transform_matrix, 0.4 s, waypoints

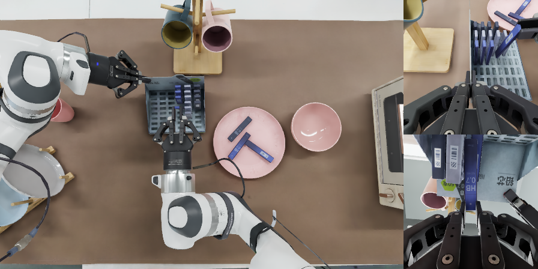R 588 64 139, 100 1 -9, -2 100 -9, 17. L 681 155 130, 1 -77 -63, -100 -1 0, 3. Camera 439 -1 854, 12 0 -99, -1 -100 0
right matrix: -0.093 -0.021 0.995 0.588 -0.096 0.995 0.012 0.064 -0.991 -0.094 -0.094 0.139; gripper: 0.017
left matrix: 0.005 -1.000 0.008 0.681 -0.634 -0.009 -0.773 0.155 0.773 -0.001 -0.634 0.130; gripper: 0.003

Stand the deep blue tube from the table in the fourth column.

right matrix: -0.093 -0.013 0.996 0.598 -0.098 0.995 0.004 0.070 -0.991 -0.097 -0.093 0.128; gripper: 0.000
left matrix: 0.010 -1.000 -0.001 0.682 -0.642 -0.006 -0.766 0.160 0.766 0.009 -0.642 0.127; gripper: 0.000
